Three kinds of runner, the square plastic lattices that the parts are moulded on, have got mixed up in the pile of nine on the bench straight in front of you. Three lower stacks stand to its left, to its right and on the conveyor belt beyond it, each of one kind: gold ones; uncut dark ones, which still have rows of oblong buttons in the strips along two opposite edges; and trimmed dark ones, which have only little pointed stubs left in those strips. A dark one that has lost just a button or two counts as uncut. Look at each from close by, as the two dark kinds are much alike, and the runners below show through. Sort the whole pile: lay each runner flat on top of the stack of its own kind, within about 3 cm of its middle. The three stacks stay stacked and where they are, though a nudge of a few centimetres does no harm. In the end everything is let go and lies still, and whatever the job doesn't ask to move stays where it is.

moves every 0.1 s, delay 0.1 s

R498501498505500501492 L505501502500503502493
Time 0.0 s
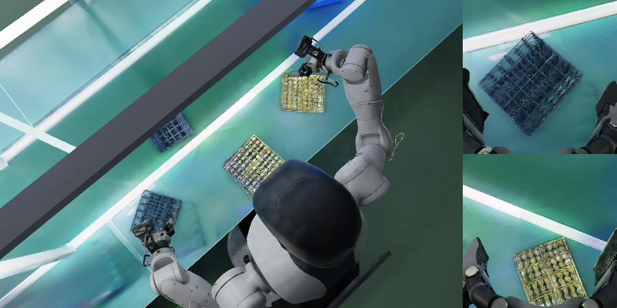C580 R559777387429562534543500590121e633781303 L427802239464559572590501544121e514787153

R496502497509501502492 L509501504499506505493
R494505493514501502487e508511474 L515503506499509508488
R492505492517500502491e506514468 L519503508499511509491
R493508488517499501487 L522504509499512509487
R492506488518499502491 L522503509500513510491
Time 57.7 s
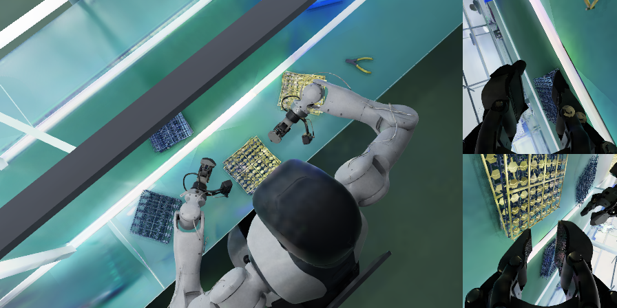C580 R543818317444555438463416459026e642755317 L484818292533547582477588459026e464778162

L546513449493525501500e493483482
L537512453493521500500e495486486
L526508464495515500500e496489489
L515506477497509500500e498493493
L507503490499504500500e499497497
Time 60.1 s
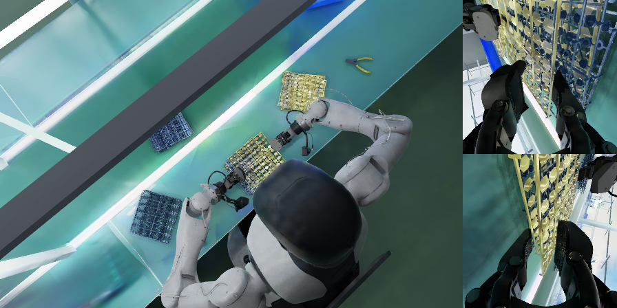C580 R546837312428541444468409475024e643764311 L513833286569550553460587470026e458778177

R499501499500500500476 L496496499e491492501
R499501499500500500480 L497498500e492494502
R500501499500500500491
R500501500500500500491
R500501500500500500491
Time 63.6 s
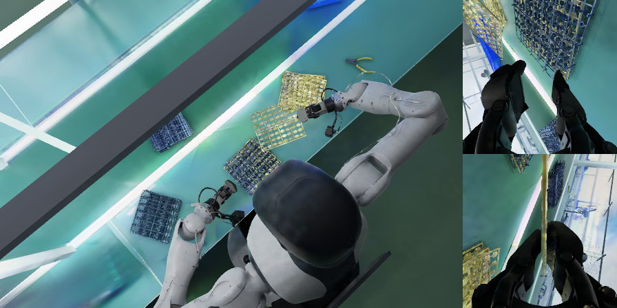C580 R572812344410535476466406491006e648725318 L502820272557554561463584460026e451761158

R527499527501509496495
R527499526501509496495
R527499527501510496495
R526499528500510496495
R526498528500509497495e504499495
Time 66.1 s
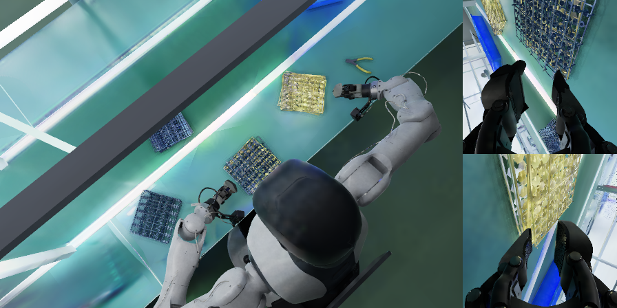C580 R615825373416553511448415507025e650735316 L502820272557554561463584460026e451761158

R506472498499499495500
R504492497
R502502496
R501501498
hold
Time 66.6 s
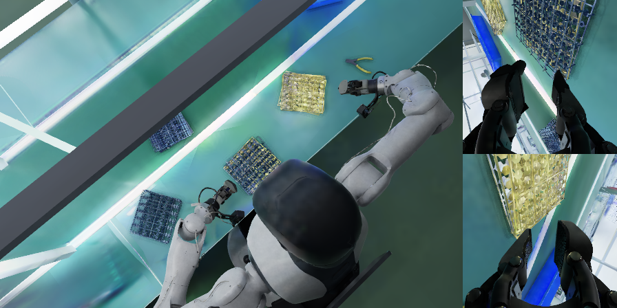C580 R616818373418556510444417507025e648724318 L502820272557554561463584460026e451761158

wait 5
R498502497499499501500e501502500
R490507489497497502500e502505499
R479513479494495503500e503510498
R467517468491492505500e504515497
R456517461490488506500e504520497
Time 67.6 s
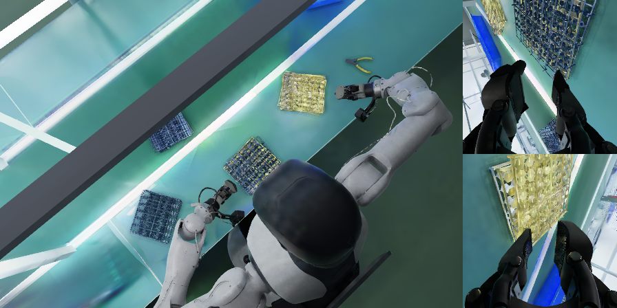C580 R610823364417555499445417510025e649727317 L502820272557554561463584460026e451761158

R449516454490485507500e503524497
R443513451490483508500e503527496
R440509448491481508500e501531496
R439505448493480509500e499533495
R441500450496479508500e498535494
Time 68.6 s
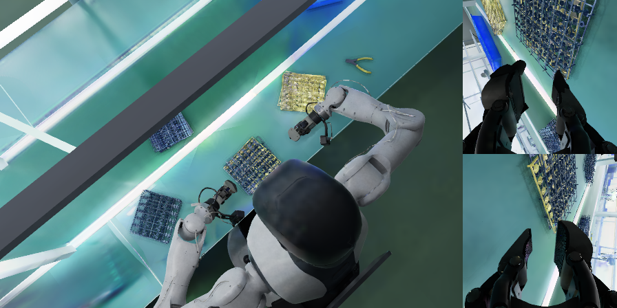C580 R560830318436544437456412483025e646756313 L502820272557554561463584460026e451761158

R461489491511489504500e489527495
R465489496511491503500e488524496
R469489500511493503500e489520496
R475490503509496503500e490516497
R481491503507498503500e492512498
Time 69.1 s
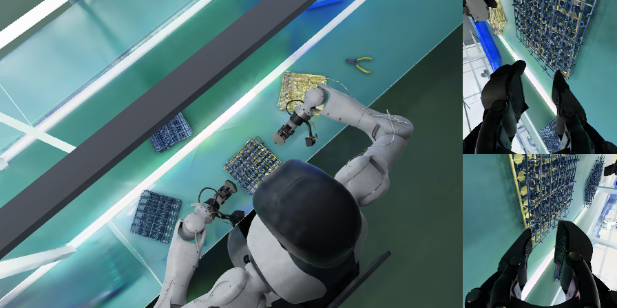C580 R547827317443554438461416463025e642765311 L502820272557554561463584460026e451761158

R488494502504499502500e495508499
R494497501e497504500
R497498501
R498499501
R499499501
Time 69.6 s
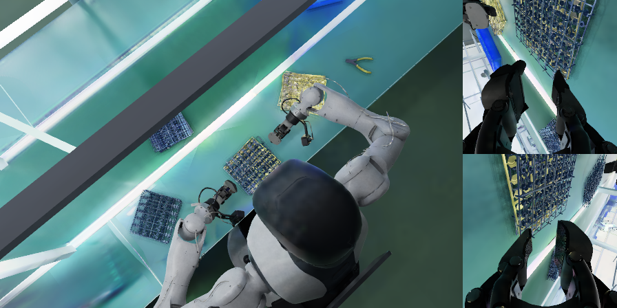C580 R544826317443555439463416460025e642768309 L502820272557554561463584460026e452763160

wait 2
R502510496499505501500 L499514503503504497500
R506521492498510503500 L497528506506507494500
R507525484497510502500 L494538508505508493500
R504523482497508501500 L494537509505508493500
R501515486498505501500e507497495 L494528509504506495500
R493507486e501499499 L501521510503504497500
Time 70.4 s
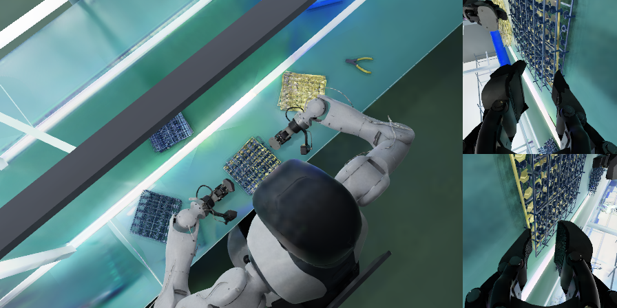C580 R544836312432551447461414468025e645769305 L500836275572540557469592475026e455772168

R486502484 L509516514503503498500
R480499483 L509510509
R479498483 L503503504
R480498484
R481499485
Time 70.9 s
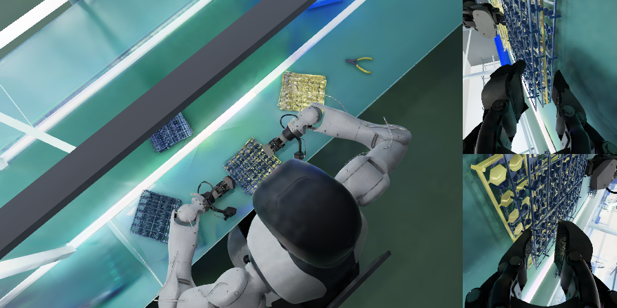C580 R536836305432551447460414468025e644770305 L502839278573538556470593477026e457776173

R490497492e498497505 L501500501500500500492
R499495499e502490508 L501501501500500500492
R504497503 L501501500500500500477
R502499501 L500500500500500500481e496497503
L500500500500500500491e496497503
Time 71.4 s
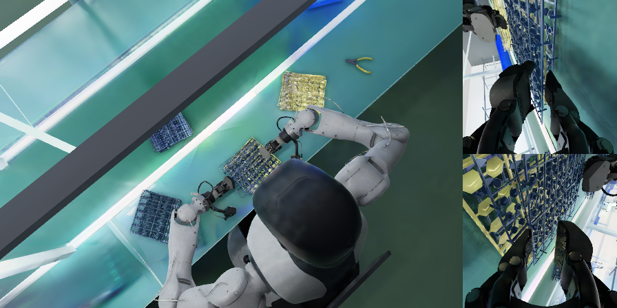C580 R534835304432551447460414468025e643770306 L502839278574537557470593478010e457776173

L499501499500500500491
L499502499500500500492
R505493507501498500500 L500492499500500499492
R510487515501496499500 L500481500501500498492
R516481526502494498500 L500466500504500496492
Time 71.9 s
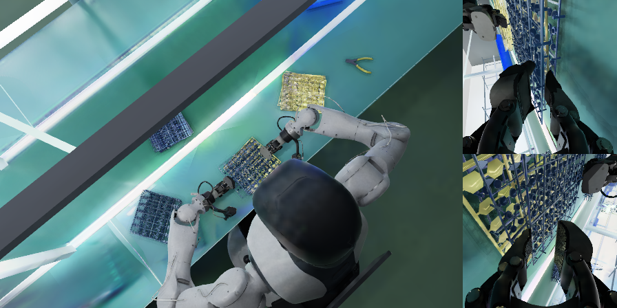C580 R537833305434551445461414467025e643768308 L502836278574536557472593478008e455774172

R519478532503492498500 L499459500505500495493
R519476535504492498500 L500458500504500495495
R518476534503493498500 L500459500504500495500
R510486522502496499500 L501474500503501497500
R502495511 L500492500
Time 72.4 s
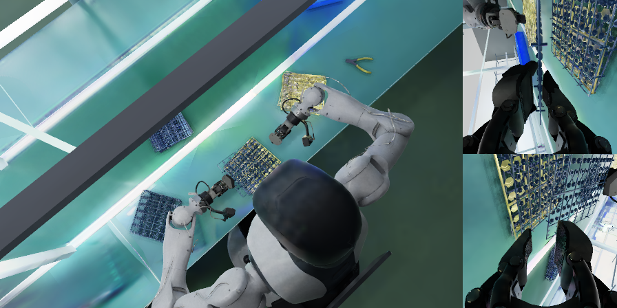C580 R545823318444555438463416459025e642763313 L502818278577527559479596484004e453769168

hold
L500498501
L501498501
L501498501
L501498500
hold
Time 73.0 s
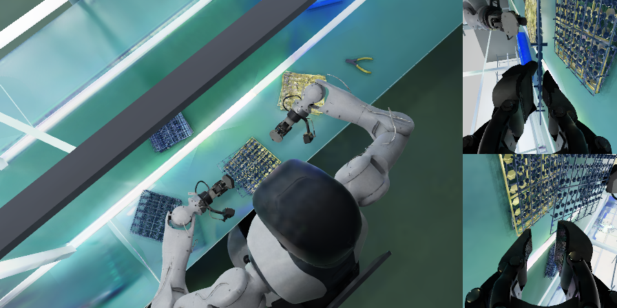C580 R545823319444555438463417459025e642762313 L502817278577526558479596484004e452768167

hold
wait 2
L487500492500497500497
L475501484500494500497
L473504481499494500497
L474502481499494500497
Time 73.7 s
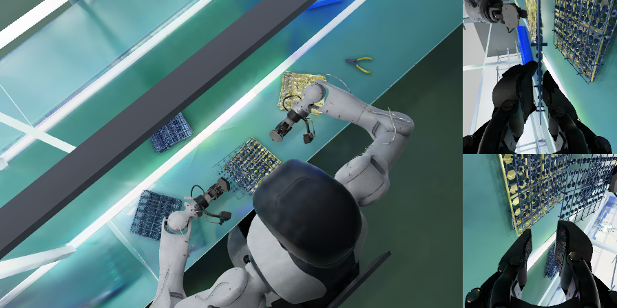C580 R545823319444555438463417459025e642763313 L495817274574526563480597484004e451765163

L471501481499494500497
L468502479499493500497
L479502485499495500497
L478503485499495500497
L473500483500494500497
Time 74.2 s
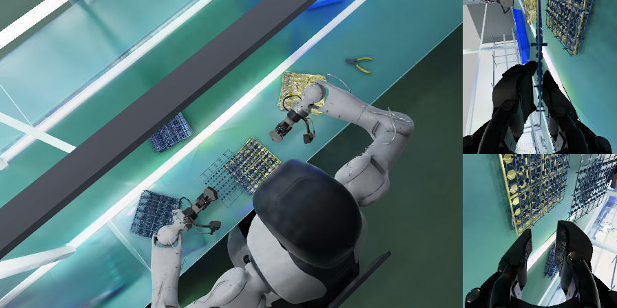C580 R545823319444555438463417459025e642763313 L481816265566525570483597482004e450756155

L467503478499493501497
L479503485499495500497
L478503485499495500497
L473501483500494500497
L467503478499493501497
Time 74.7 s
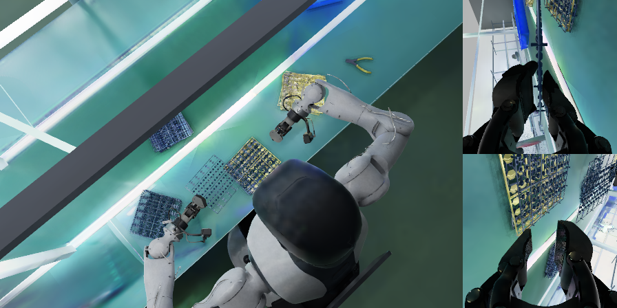C580 R545823319444555438463417459025e642763313 L467816256559525577485597480004e450750150

L479502485499496500497
L479502484499496500497
L474500482500494500497
L468503478499493500497
L479503485499496500497
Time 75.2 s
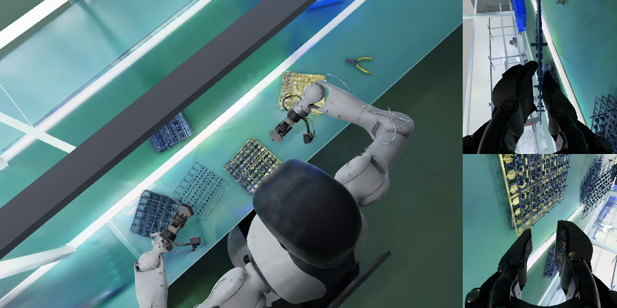C580 R545823319444555438463417459025e642763313 L456816249552524582487597479004e450745147

L478502485499495500497
L473500482500494500497
L468503477499493501497
L479502485499496500497
L480502485499496500497
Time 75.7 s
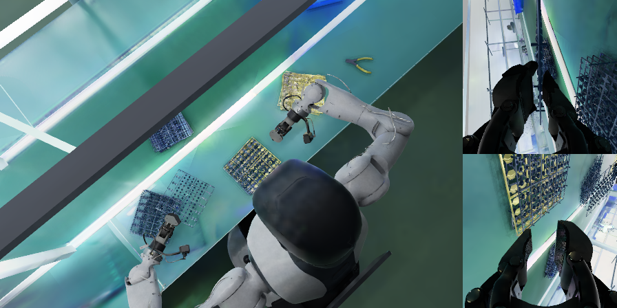C580 R545823319444555438463417459025e642763313 L444817241544525586489597478004e450742146

L474501482500494500497
L468502478500493500497
L479502485499495500497
L479502485499495500497
L473501482500494500497e504505497
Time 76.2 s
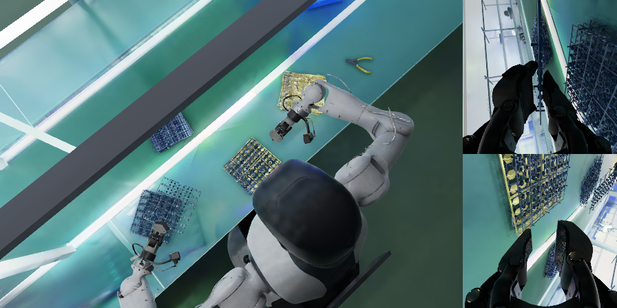C580 R545823319444555438463417459025e642763313 L432816234536524590491597478004e450741145

L468502478500493501497e505507497
L479502485500495500497
L481509486499496500497
L477515485500495499497
L478514486500495500497
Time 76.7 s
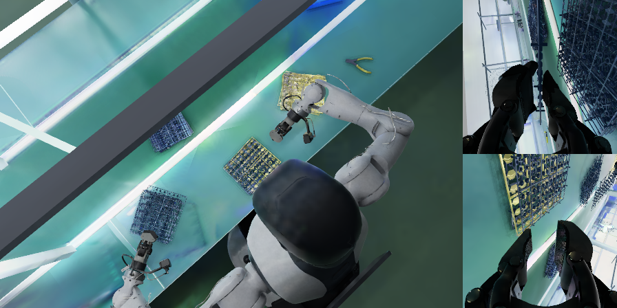C580 R545823319444555438463417459025e642763313 L418820224527524593493597477004e452747146

L487518493500497500497
L492523496
L497519499500499500523
L498509500500499500523
L499512498496500501518
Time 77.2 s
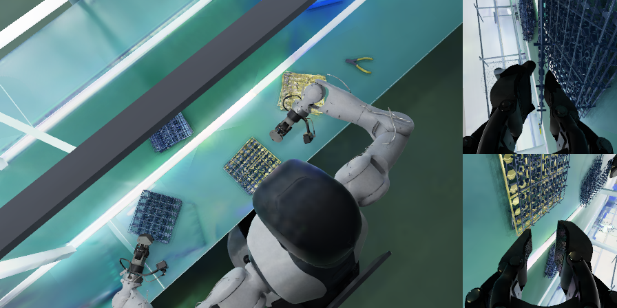C580 R545823319444555438463417459025e642763313 L415827223524524594494597477024e453754148

L499519496492500502500e502503499
L496514486490499502500e502495494
L494505476491499502500
L493492472491500502500
L495482474491500502500
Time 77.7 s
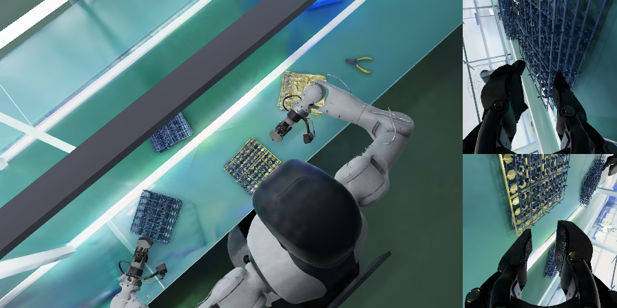C580 R545823319444555438463417459025e642763313 L413831215523539589490592462027e453748146

L497465484494500502500
L501454492495501500500
L502451496496501500500
L503455496496501500500
L504477495497501500500
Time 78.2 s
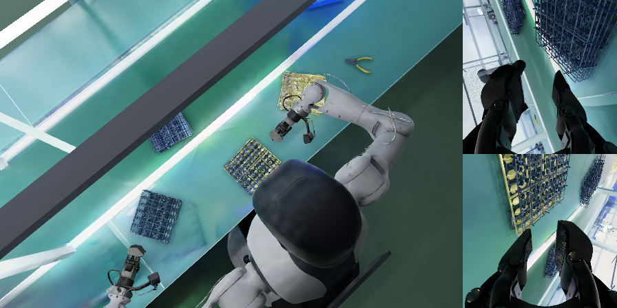C580 R545823319444555438463417459025e642763313 L411808211522545587489589456027e449724144

L503495496
L503503498
hold
hold
L504504501499501498500e500502500
L515513505498502495500e501508498
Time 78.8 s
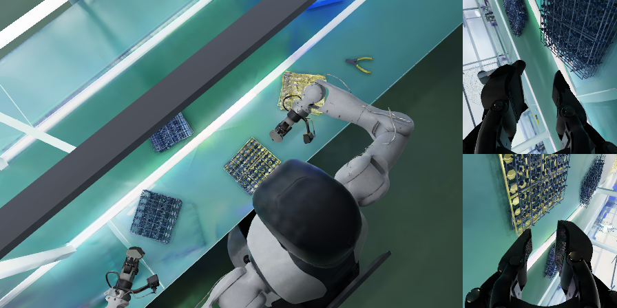C580 R545823319444555439463417459025e642763313 L413808211524547585489588454027e449720144

L532524512497503492500e502516495
L548533521497504489500e503524494
L562536529498507487500e503531495
L573537536498510487500e504538497
L581535542497512488500e506543498
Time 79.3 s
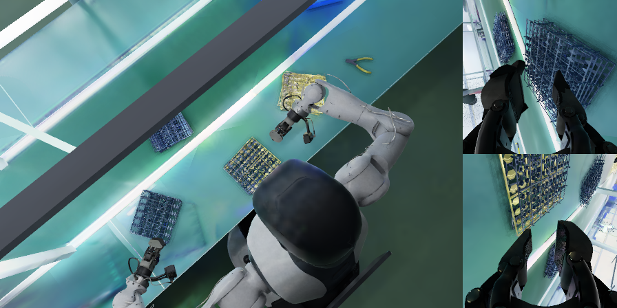C580 R545823319444555438463417459025e642763313 L438825221540547578500586448027e450731143

L586529546497514491500e508545501
L587521550499515495500e509546505
L582512555501516500500e510547510
L575504557503515504500e511547514
L565495558506513507500e511543517
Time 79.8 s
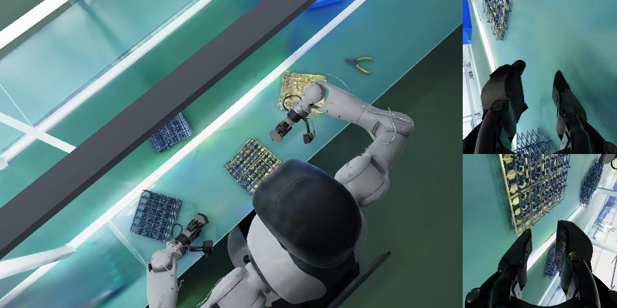C580 R545823319444555439463417459025e642763313 L480837244561549562489583445027e455752146

L555489557507511510500e511540519
L545484553508508511500e511535520
L535479549509505511500e510529519
L525479541508503510500e508523517
L517482531507502507500e506517514
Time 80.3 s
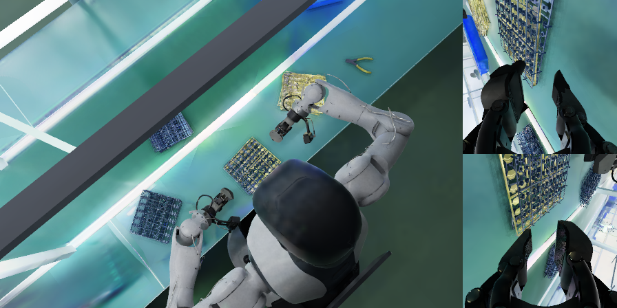C580 R545823319444555439463417459025e642763313 L502830270558554560465584458027e460769154

L509488519504501504500e504510509
L503495508e501504504
L501498503
hold
hold
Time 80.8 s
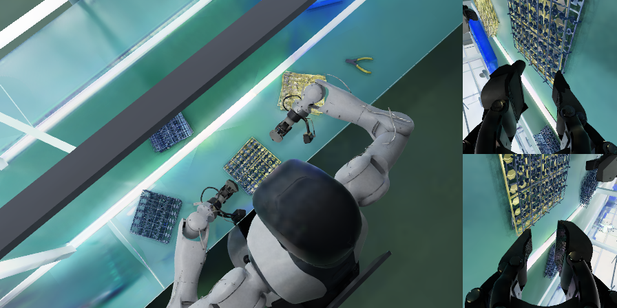C580 R545823319444555439463417459025e641764313 L503828273557554561463584460027e461773157

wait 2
R497513495499501501500 L499509499504501497500
R494526490498501502500 L497519498507502495500
R494534484497501502500 L496530494506501493500
R493535483497502502500 L497529495506501492500e502507508
R495526486497502501500e494509498 L498523495503501494500e498503509
R491515484e496504501 L501517502502501498500
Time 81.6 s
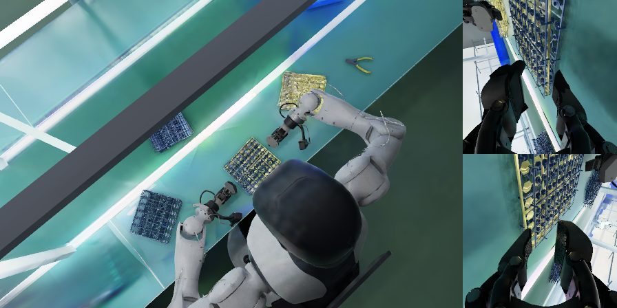C580 R542837312440551439465414463025e638770310 L502838272564539566472592473027e463776160

R486508484 L507511509503501498500
R483503481 L507507506
R482500480 L502503501
R483499482 Le492495503
R484499482 Le490494503
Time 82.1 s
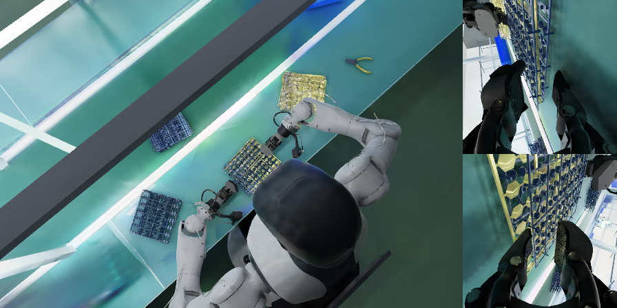C580 R534839305440551439465414463025e636772310 L504840274565537566473593475027e463777163

R492497491e499497504 L499502499499500500492
R500495499e502491507 L499502499500500500492
R504497503 L500501499500500500476
R502499501 L500501500500500500480
L500501500500500500492
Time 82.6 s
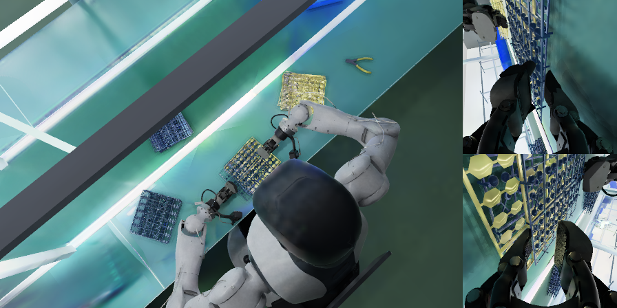C580 R533837304440551438465414463025e636772311 L504841274566537566473593475009e462776163

L499501500499500500493
L499501499499500500493
R505493506 L499490499501500499493
R511488513501500499500 L500478499502500498493
R518482523502499498500 L501463501504500496493
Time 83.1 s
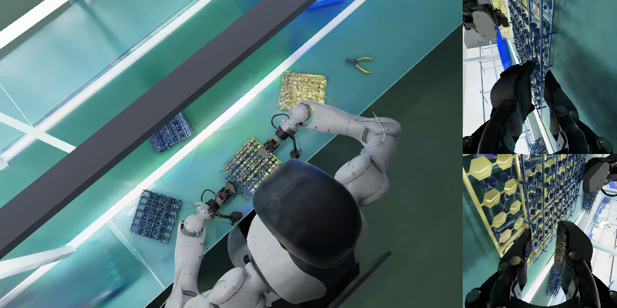C580 R535835305440551438465414463025e637769312 L504837274566535566475594476007e460774162

R522478527503498498500 L501455501505500495494
R522477530503499498500 L500454500505500496495e488482490
R521477529503499498500 L501455499505500496500e489482490
R513486518 L501472500503500498500
R505495509 L501490501
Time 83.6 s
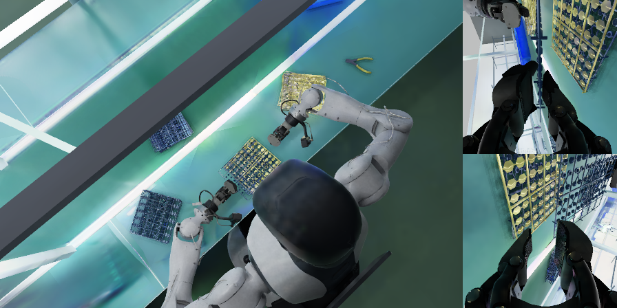C580 R545825317443555439463417459025e641761315 L504817274568526569481597483004e457768157

hold
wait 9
L486499493500498500497
L473499485500496500497
L471502483500496501497
L472503482500496501497
